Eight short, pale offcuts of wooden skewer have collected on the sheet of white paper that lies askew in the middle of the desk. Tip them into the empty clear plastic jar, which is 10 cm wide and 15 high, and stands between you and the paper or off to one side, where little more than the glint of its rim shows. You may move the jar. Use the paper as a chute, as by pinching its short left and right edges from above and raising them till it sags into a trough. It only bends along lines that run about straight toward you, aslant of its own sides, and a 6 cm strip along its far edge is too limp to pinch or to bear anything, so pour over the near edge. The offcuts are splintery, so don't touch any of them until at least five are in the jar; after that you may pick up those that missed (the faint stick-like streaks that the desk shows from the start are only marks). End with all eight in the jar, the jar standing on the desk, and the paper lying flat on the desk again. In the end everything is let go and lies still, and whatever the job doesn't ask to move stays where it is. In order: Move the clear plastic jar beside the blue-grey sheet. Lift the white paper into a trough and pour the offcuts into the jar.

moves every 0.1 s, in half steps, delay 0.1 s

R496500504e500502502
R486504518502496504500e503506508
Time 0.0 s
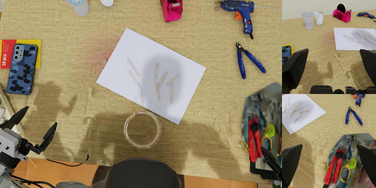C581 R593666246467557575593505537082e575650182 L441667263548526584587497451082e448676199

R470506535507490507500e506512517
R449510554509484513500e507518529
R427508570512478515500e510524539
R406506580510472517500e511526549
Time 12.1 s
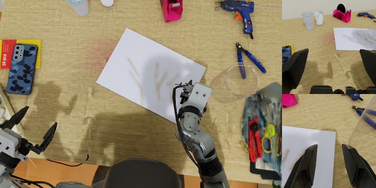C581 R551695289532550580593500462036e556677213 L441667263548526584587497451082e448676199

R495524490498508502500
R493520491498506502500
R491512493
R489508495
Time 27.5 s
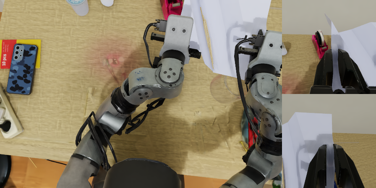C581 R579642310526532591596487477009e576646234 L529640316525537589597489478008e487649261

R533480505502500502492 L530480497504498498493
R532482503 L530482497
R534480502504500500492 L532482495
R530480503 L528482497
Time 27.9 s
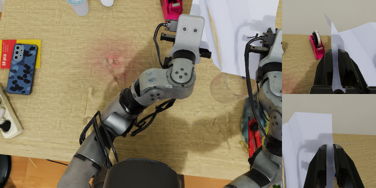C581 R583640310525533591597487479009e578643232 L534639315524537590597488479008e490646260

R530482501 L526484497504498498493
R528484501 L524484498
R524482501 L522484496
R524484501504500502492 L520482496
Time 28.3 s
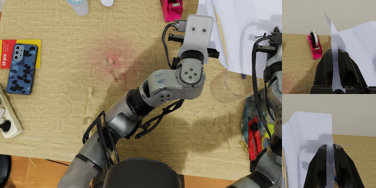C581 R587640311524533591597487479009e579641231 L538639315523538590597487480008e493644259

R522482500 L520482496506500497493
R522482500 L520484496506500497493
R520486500 L518484496506500497493
R522486500 L516484496
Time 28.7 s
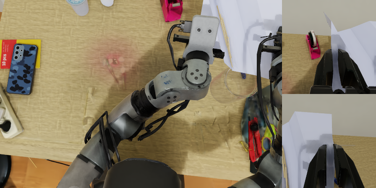C581 R589639311522533592597487481009e580640230 L541639315523537590597487481008e495643258

R522484500 L516482496
R522484500 L516482496
R520484500 L516482496506500499493
R520482500 L516484496
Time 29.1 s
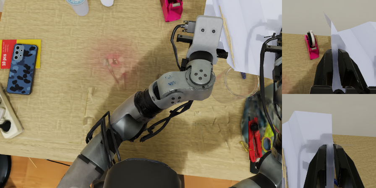C581 R591640311522533592597487481009e580640230 L542639315523537590597487481008e496642258

R520480500506502499492 L516484496
R520480500506500499492 L516484496506500497493
R520480500506502499492 L516482496506500497493
R520482498 L516482496506500497493
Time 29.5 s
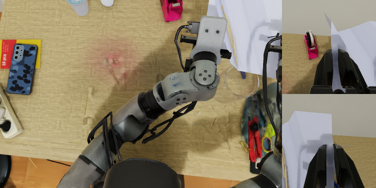C581 R593639311522532592597487482009e580639229 L544639315522537590597486482008e497641257

R518482498 L514482497
R514482499 L510484497
R512484499 L508482497
R510482499 L506482497506500499493
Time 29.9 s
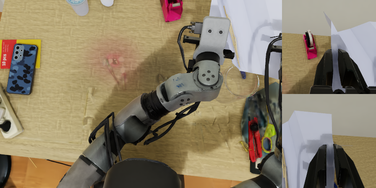C581 R594639311522532592597487481009e580639229 L545639315522537590597486482008e498640256

R510482499 L506482495506500499493
R510482499 L506482495506500497493
R508484499 L504488498
R506488499 L504490498
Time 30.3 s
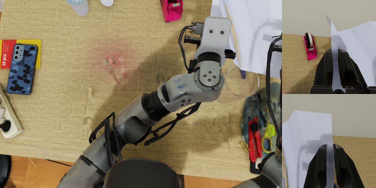C581 R595638311523532592597487480009e580638229 L546637314522536591597486482008e498639256

R502492500 L502494498
R502496500
hold
hold
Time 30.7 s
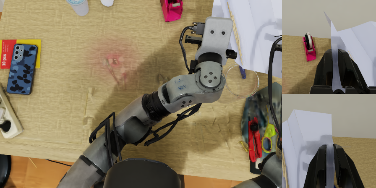C581 R595637311523531592597487480009e580638229 L546636314522535591597486482008e498639256

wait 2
R503496492506500503492 L503494492508502503493
R506494481515500506492 L508486483515502505493
R503490476521498510492 L510480477521502506493
R499482476525498511492 L507480475523502506493
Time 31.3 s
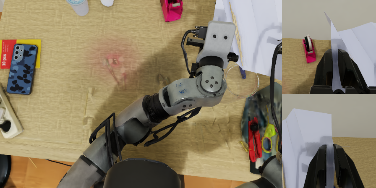C581 R597638309524528593597490478009e581640226 L547635312523530593597488480008e498640256

R498480482523498510492 L504484481519502504493
R496482480523498510492 L504484479519502504493
R498488478521498510492 L506484477521502506493
R498488482517498508492 L504490481517500504493
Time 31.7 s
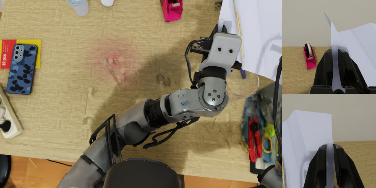C581 R598637305523517596597497477009e582645221 L548631308524519595597493477008e498643255

R498486484519498506492 L504490481517500504493
R498492482517498508492 L504492481515500505493
R499500486513498507492 L503494488510500503493
R499494486513498505492 L503494488510500503493
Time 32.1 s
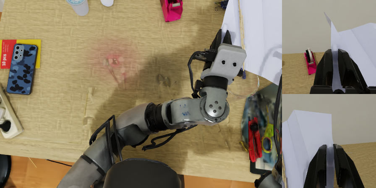C581 R599636301523509597597503476009e582649217 L549629305524510597597498476008e498645255

R498498484513498505492 L503496486512500503493
R499502488511498505492 L501498490510500501493
R499498488511498505492 L501496490508500501493
R501498488511500505492 L501498488508500501493
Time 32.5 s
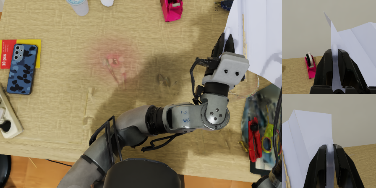C581 R600635299523502597597508477009e581652214 L550628302525503597597501475008e498646254

R499502488508500503492 L501500492506500501493
R499502488508500503492 L501500492506500501493
R499502488508498503492 L501500492508500501493
R501504488508498503492 L501500490508500501493e503516492
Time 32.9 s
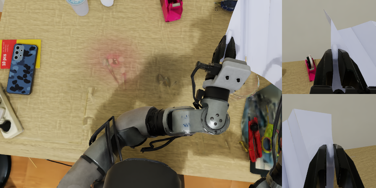C581 R600635297523497597597511477009e580654213 L550627300525498597597503475008e498647254

R499502490508498501492 L499500492506500501493e505516489
R499502490506500501492 L497500494506500501493
R499502490506500501492 L498500496506500501493
R499504490506500503492 L499500494
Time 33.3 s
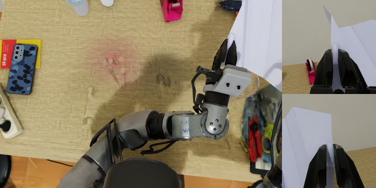C581 R601635295523493597597514478009e580657211 L551626298526494596597505474008e499649253

R499506490506498503492 L499502494506500501493
R499506490506498503492 L500504496506498501493
R499506490 L501504494506498501493
R497506490504500502492 L500502496504498502493
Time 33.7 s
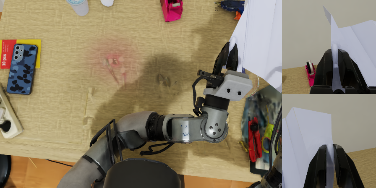C581 R601635294523489597596517479009e578659209 L551626296527489596596507474008e499650253

R497504490506500501492 L499504494504500502493
R497506490506498503492 L499504494504500502493
R499506490506498503492 L497504494506500501493
R497504494 L498504498
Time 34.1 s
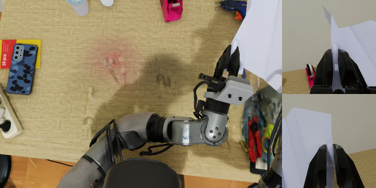C581 R602635292524486596596519479009e578660209 L552625295528486595596509473008e499651252

R498504496 L498504502e503510492
R496506498 L496504504e505508491
R496506498 L497504506
R496506498 L497504506
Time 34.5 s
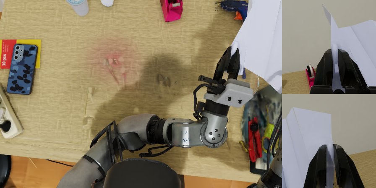C581 R602635292524484596596519480009e577661208 L552625294528484595596510474008e499652252

R496506498 L497506506
R496506500 L498506504
R498504500 L498504502
R498504500
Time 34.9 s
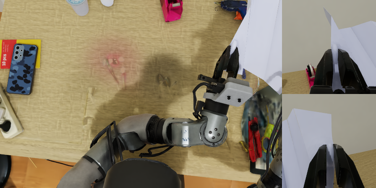C581 R602635292523484596596519480009e577661208 L552626295527484595596509474008e499652252

hold
hold
hold
hold
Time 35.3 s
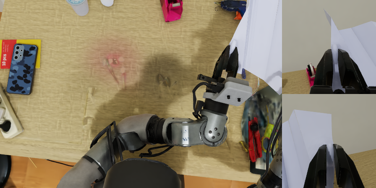C581 R601635292523484596596519480009e577661208 L551626295527485595596510474008e499653252

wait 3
R488500499498502498492 L488500503498500500493
R476500501496504498492 L477502506496502500493
R466500500494504499492 L471504507494504499493
R474500501 L479502506494504499493
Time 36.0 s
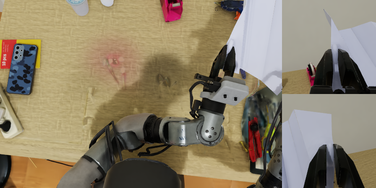C581 R599635292525486596596518478009e577661208 L549626295528486595596509473008e497653252

R474502501 L480500504496504498493
R474504501496502498492 L475504507494504501493
R468504501494504499492 L469506509494504501493
R466504502492504499492 L469504507494504501493
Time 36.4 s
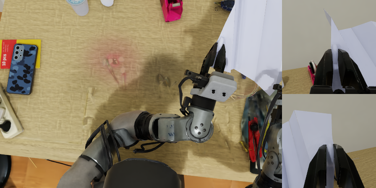C581 R594635292526488596596517476009e576662208 L545627297529489595596508472008e494655254

R464502502492504499492 L469504507494504501493
R464502500494504499492 L469504507492504501493
R472502501 L478502504494504501493e492510499
R474504501496502498492 L479504506494504501493e492512499
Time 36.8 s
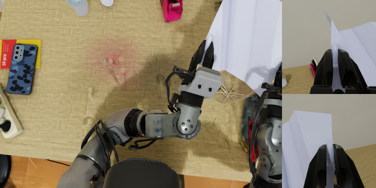C581 R588636292528492595595515473009e576662209 L539627298531493595595507469008e490657255

R474506503494502499492 L473508509
R468506503494502499492 L469508509496502500493
R468508503492504499492 L471508507494504501493
R468510501492504499492 L471508507492504501493
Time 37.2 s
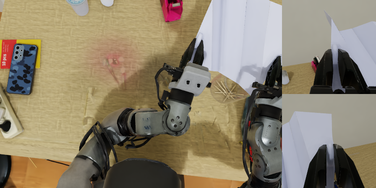C581 R584636292530494595595514471009e576662210 L534629300531495595595506469008e488659255

R468510501492504499492 L471508507492504501493
R476508501494502501492 L479508506494504501493
R476510502494502501492 L481510506
R476514502494502501492 L479512506494504501493
